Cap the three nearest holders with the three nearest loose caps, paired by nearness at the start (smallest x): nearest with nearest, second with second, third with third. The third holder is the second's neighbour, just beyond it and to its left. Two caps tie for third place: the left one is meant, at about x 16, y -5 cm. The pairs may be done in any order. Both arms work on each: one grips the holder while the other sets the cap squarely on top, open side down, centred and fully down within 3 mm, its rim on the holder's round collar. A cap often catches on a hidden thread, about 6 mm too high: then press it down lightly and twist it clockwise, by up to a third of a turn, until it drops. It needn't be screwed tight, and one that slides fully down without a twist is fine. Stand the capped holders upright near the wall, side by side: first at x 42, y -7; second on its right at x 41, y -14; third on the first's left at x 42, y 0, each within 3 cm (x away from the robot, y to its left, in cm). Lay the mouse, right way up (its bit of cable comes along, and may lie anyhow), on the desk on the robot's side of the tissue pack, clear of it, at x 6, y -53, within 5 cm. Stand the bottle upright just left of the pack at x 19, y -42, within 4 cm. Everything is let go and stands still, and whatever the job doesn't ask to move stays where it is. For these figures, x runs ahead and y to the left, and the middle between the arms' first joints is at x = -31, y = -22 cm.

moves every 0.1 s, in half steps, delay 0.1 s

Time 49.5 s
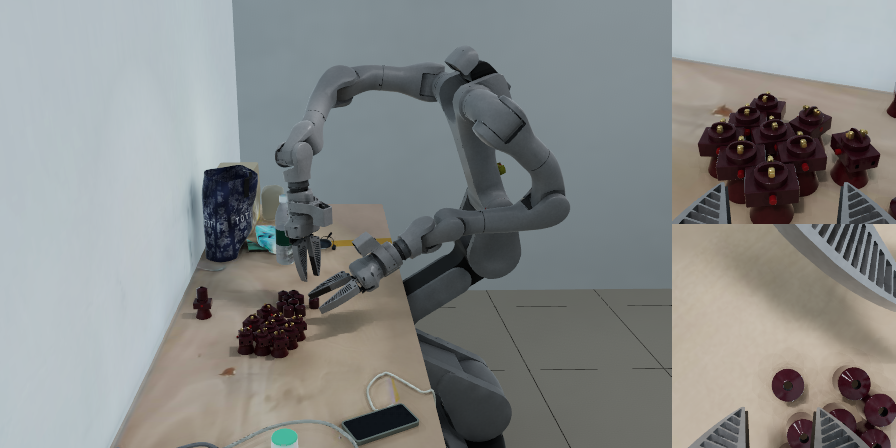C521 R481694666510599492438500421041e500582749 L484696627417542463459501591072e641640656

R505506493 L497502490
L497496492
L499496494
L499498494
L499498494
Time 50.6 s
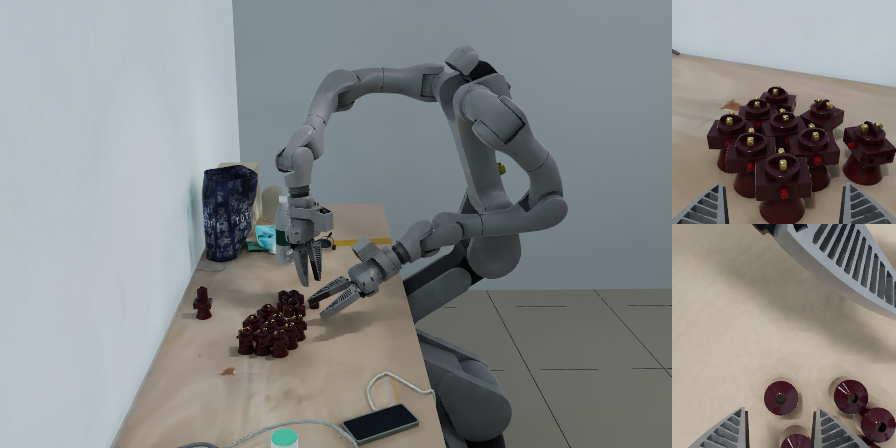C521 R482697664511599492438501421041e502586746 L482698625418542461457501591072e638642656

R509556493 L463532486500490500500e449532488
R508554497 L460528483500492500500e450530476
R506544499 L459518487
R502536500 L467512488
R500530500 L477510487
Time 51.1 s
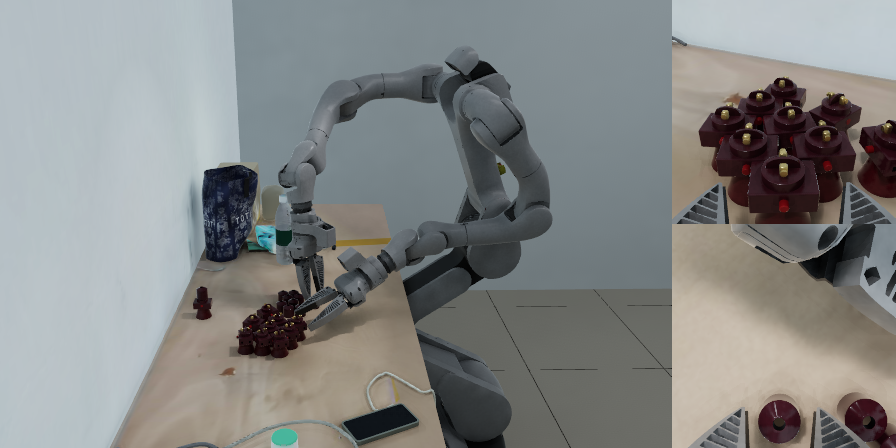C521 R484708663511599492438501421041e503592744 L474704621420542457453501588072e630647654

R500518502500500502496 L487508494500500500485
R500508502 L492506499500500500485e490504481
R498502504500502500473 L498504500500500500460e494502479
R493500505502502500476 L498498502498500500463
R496500504502502500486 L500500504498500500471
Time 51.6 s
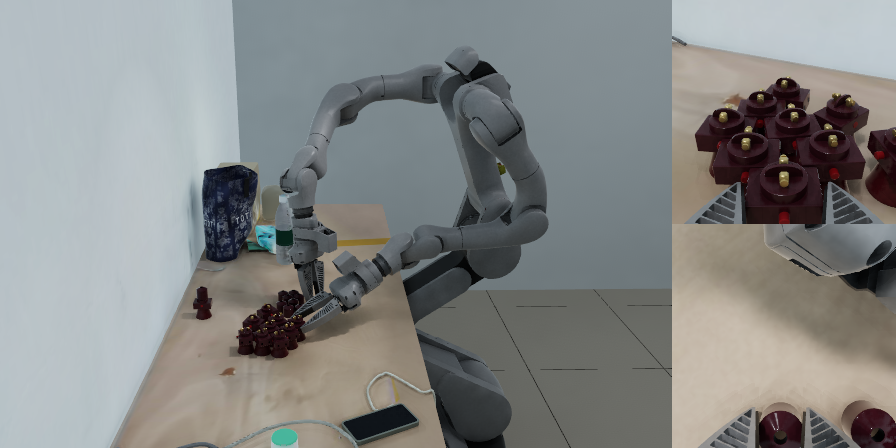C521 R484710663510599492438500421028e504594743 L472705620420542456452501588050e627649651

R502500502500500500486 L500500504500500500471
R500500502500500500486 L500500502500500500471
hold
hold
hold
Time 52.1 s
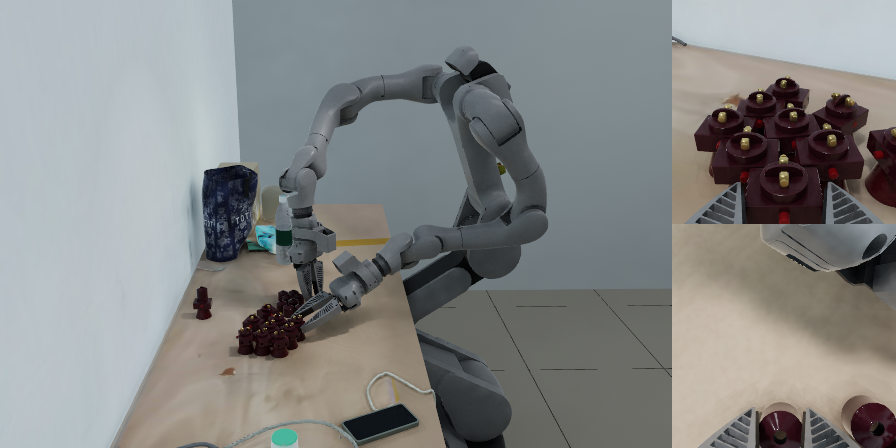C521 R484710663510599492438500421028e504594743 L472705620420542456452501588050e628648651

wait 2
R500494500 L511492507
R500488500 L524484515
R502470500 L549474528500504498490
R502456500 L568464542500508498490
R502438504500496500490 L554472551500524498490
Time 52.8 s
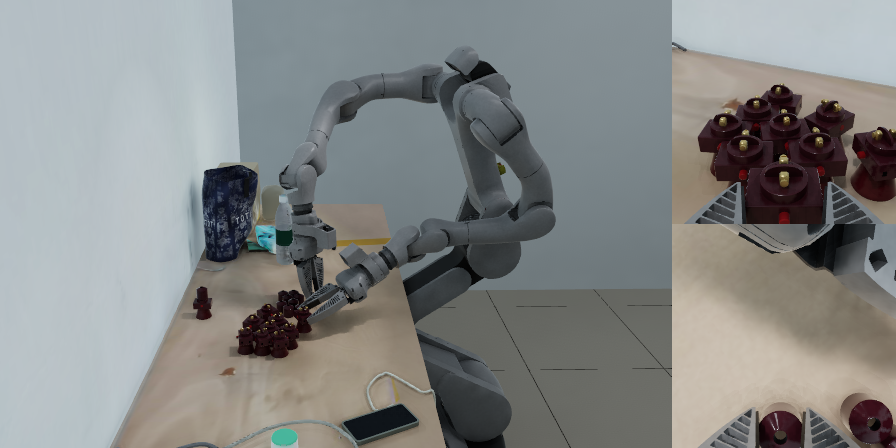C521 R484705663510599493439501421028e503590745 L480699626419541458454500589050e634644649

R501428510500494500490 L532482554500536498490
R502422520498488500490 L521484557498542498490
R504422531498480502490 L519484565498546498490
R508426537498474502490 L517490577498548498490
R507430543500472502490 L516496588498550500490
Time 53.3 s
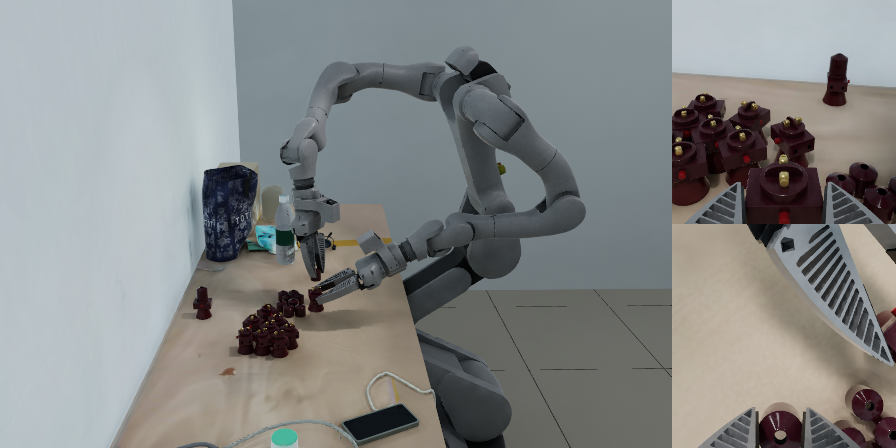C521 R486687670512599494450501413028e500577752 L484694644410542491491500600050e645635636

R507438543500472500490 L512500604498548500490
R507442541500472500490 L511504614498546500490
R504460533498478502490 L508510618500544500490
R503474525498484502490 L505510611500540500490
R503498512500490500490e502476504 L503506577498528500490
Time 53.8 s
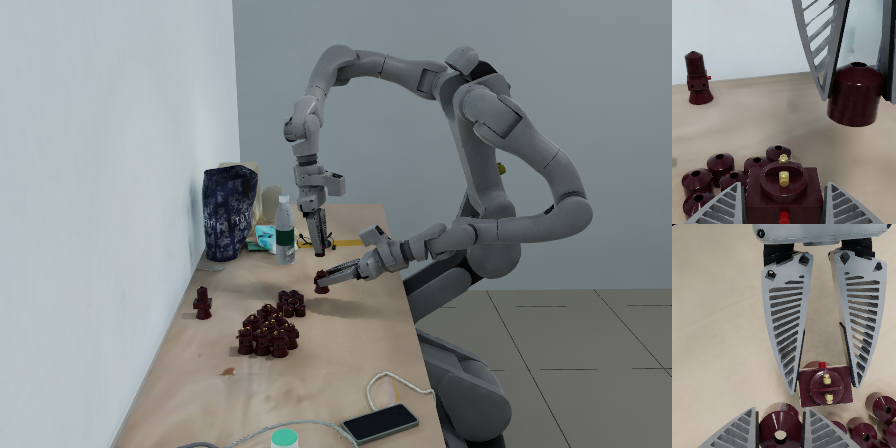C521 R489676679513599496469500405028e499568760 L488695675413542528531500595050e642632623

R502516504500494500490e501484490 L501504546498518500490
R501514492 L501506522500508500490
R501512490 L499504506
R503508492
R504506496
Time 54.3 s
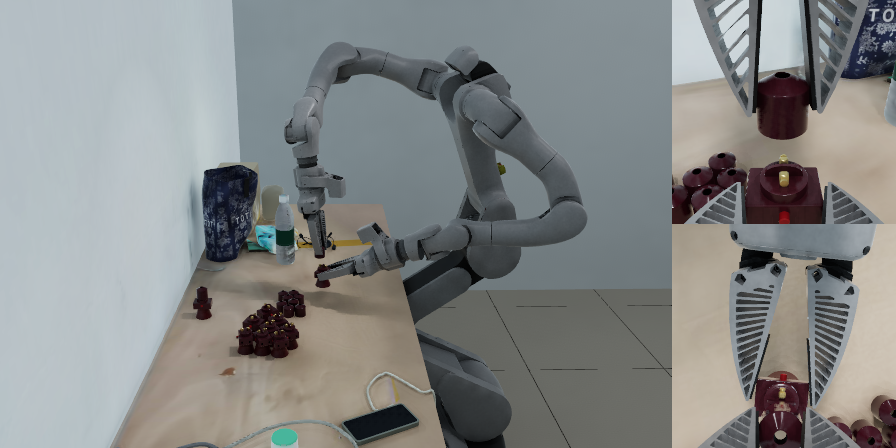C521 R488679679512599497472500404028e499566760 L488696680416542534538501593050e638633620

R502504498
R502504498
R502502498
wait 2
R504506500
R506508499
R506510501
R504510500
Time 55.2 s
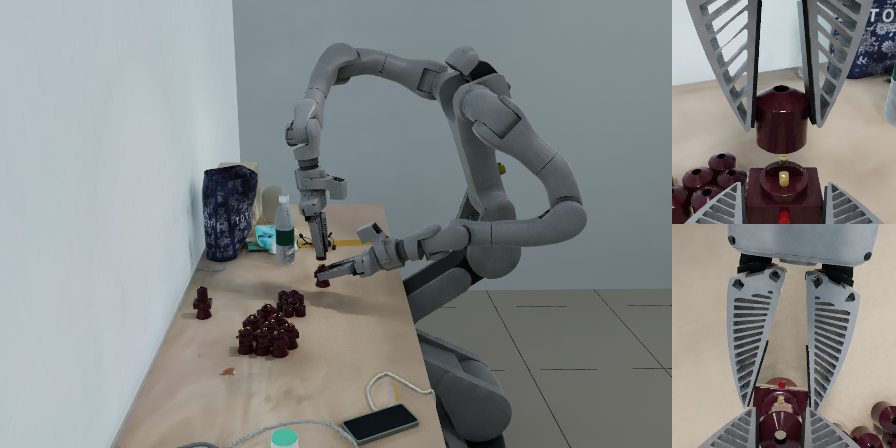C521 R490680679513599496472500404028e499566759 L488696680416542534538501593050e638633620

R502510502e501490492
R502510502e501490492
R500504498
R498504498
R498508500
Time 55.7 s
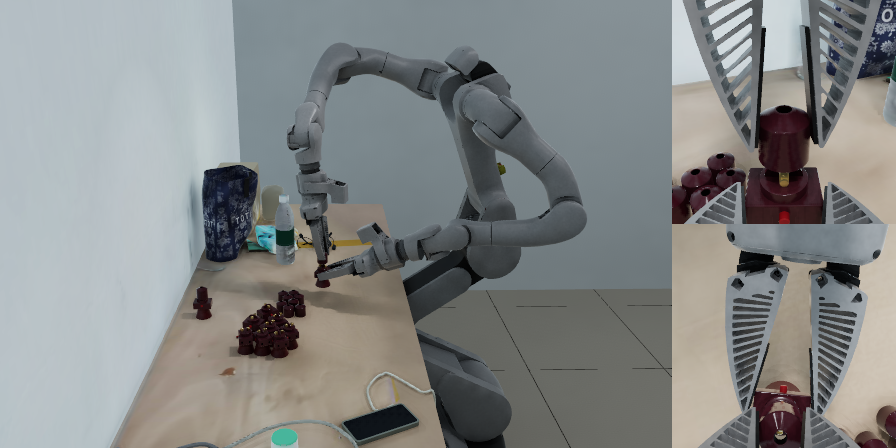C521 R490683679513599496472500404028e499566758 L488696681416542534538501593050e638633620

R498510500
R498508500
R498506500
R498506500
R498506500e501494494
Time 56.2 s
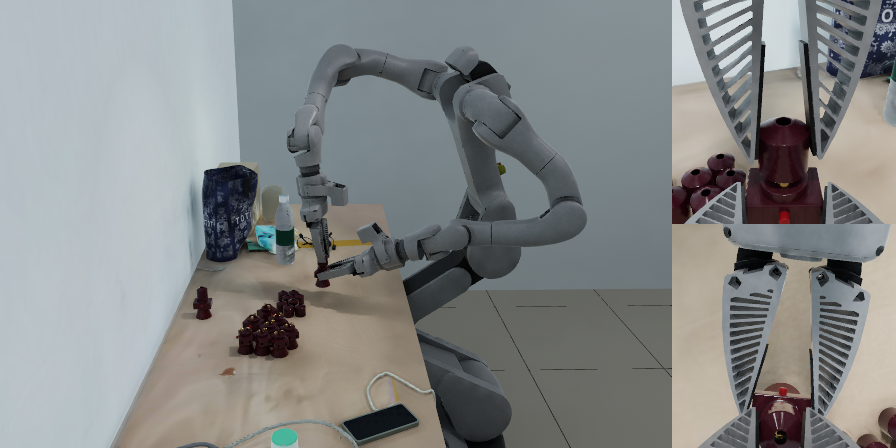C521 R490685679513599496472500404028e499567758 L488696681416542534538501593050e638633620

R498508500e501492492
R500500500
R500500500 L498494500
L498494500
R500498500 L498494500
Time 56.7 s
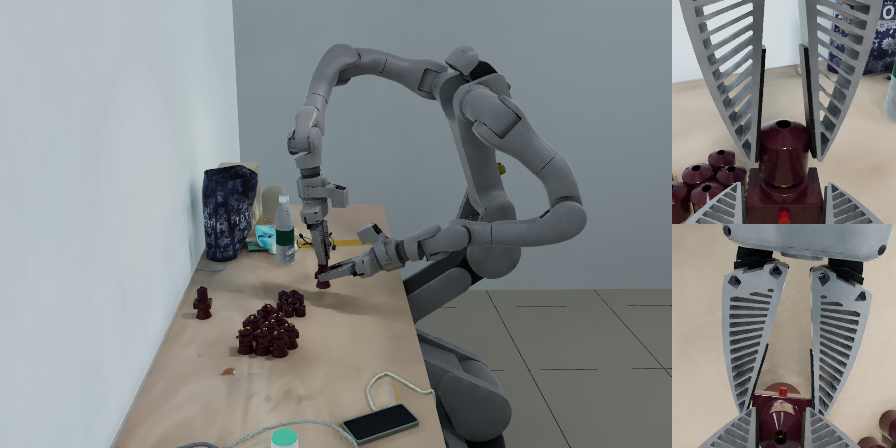C521 R490685679513599496473500404028e499566757 L488696680416542534538501593050e638633620

R500496502 L500496500
R500494502 L500496500
R500494502
R500496502
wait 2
R500498502500518498490
R500498502500534498490
R500500502500540500490
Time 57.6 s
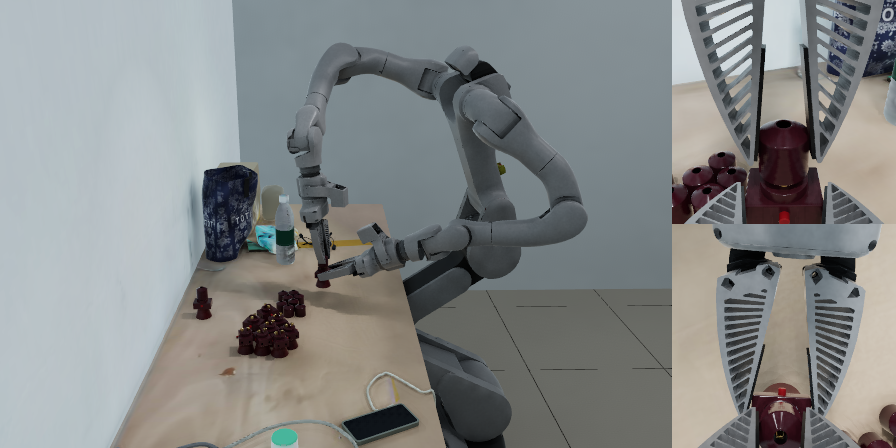C521 R490685679513599495461500408028e499565758 L488696680416542534538501593050e638633620

R500500502500540500490
R500500504502540500490
R500500504502542500490
R502500504500540500490e498512514
R502500504500540500490e496518516
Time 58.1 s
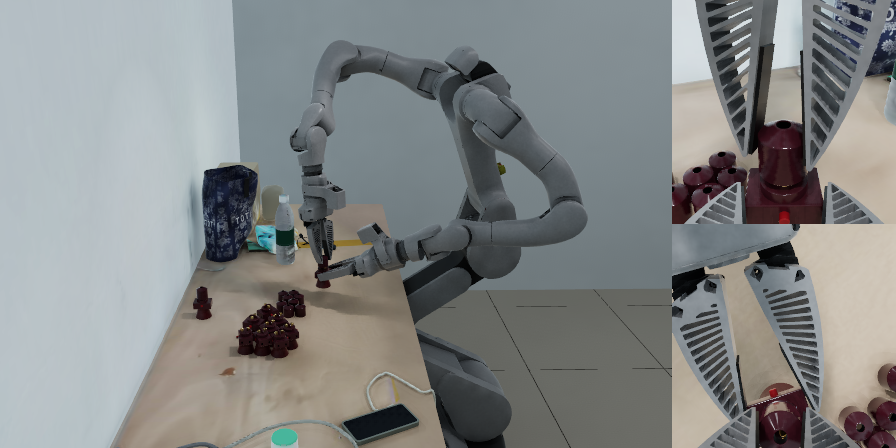C521 R490685678510599490431500428028e499565760 L488696680416541534538501593050e638633620

R502506504500542500490
R503506506502542500490
R503506506502540498490
R503506506502540498490
R503506506500540498490
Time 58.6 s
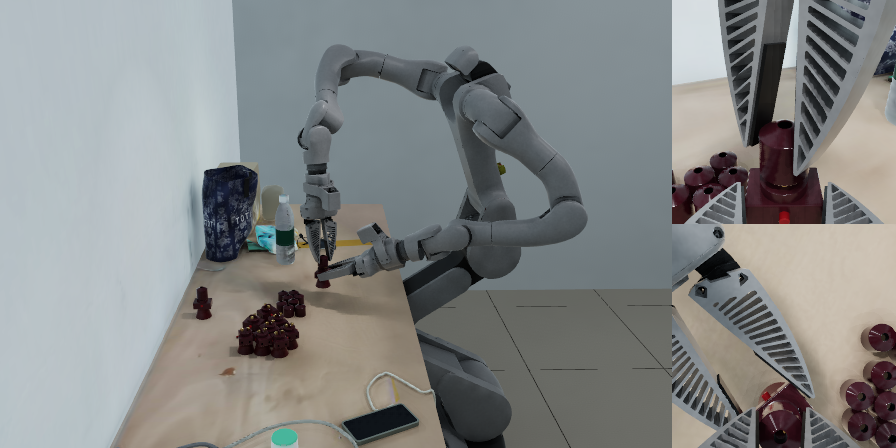C521 R490685678505599487408499461028e498571762 L488696680416542534538501593050e638633620

R503506508500540498490e499546506
R503508506502540498490e500548502
R507512507502540498490
R507512507502540498490
R507510507500540498490
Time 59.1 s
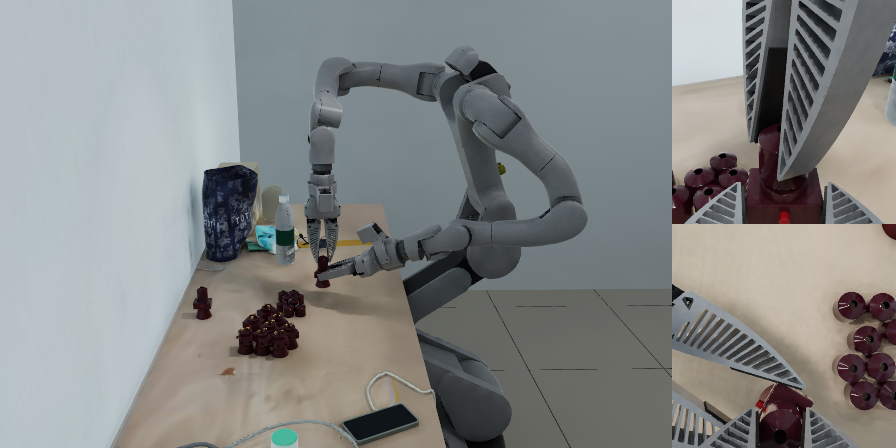C521 R490686678500599486400499493028e498578762 L488696680416542534538501593050e638633620

R507510507500540498490e500502502
R507512507500540496490e498480502
R500500502500538498490 L494492497
R500498502502538498490 L494490497
R502500500500540500490 L494492497
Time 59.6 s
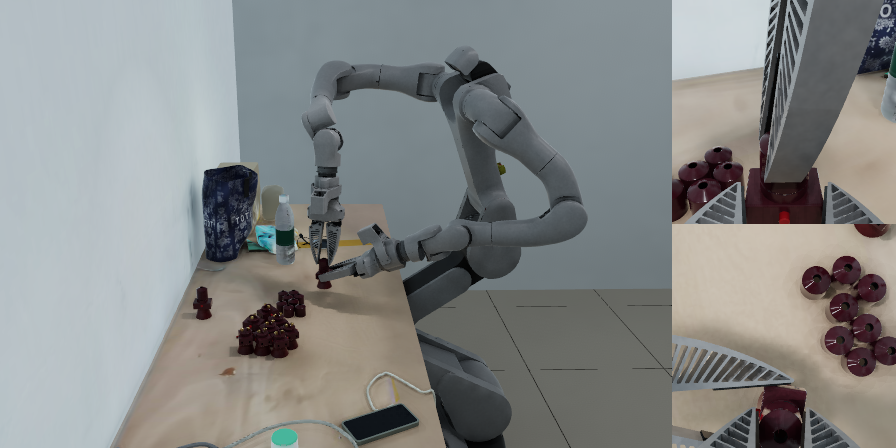C521 R490687678496599487405500530028e498580763 L489697681416542534538500592050e638633620

R502502500500540500490 L494494497
R504502502500538498490 L496494500
R506500503500538498490 L496494500
R506500503500540498490 L496494500
R506502503500540498490e498468500 L498494500
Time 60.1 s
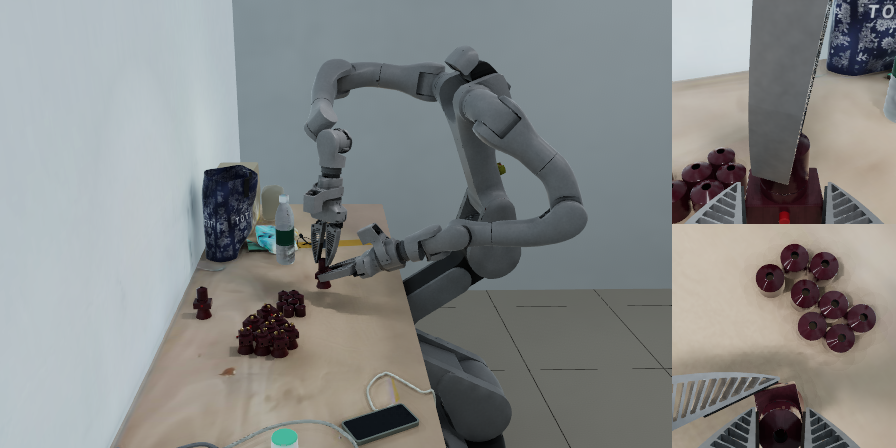C521 R490687678491599489422500562028e498578764 L488696680416542534538501593050e638633620

R508502503500522498490e498468496 L498496500
R506496501 L496492500
R508496501 L498494500
R508500501 L498496500
R500500500500500500490
